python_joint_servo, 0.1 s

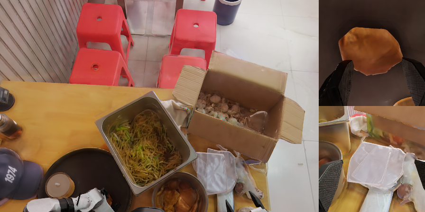R joints 22 -19 -67 -36 30 42 73, 167 -279 169, 89 37 -26, 37 -93 -5, 82. L joints -99 93 -136 -49 19 24 -47, 138 206 24, 4 7 -100, -71 70 2, 53. Camera 56 -10 1092, 42 1 -91, 6 -100 1
right.servo_j([0.383, -0.325, -1.175, -0.621, 0.523, 0.730, 1.281])
right.gripper.move(0.082)
left.servo_j([-1.729, 1.620, -2.371, -0.860, 0.325, 0.419, -0.819])
left.gripper.move(0.053)

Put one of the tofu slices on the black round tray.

left.servo_j([-1.610, 1.631, -2.266, -0.847, 0.372, 0.427, -0.820])
left.gripper.move(0.063)
